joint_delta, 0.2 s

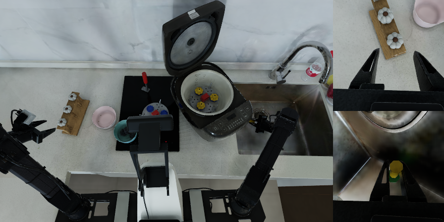R joints -40 161 -91 -14 56 66, 389 -559 39, 56 42 -72, -82 17 -54, 17. L joints 55 96 -57 34 -60 82, 287 461 366, 59 -39 -70, -55 -84 0, 55. Camera 20 -43 1116, 39 0 -92, -3 -100 -1

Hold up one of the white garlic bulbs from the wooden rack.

R505510493496495502483 L500500500500500500499
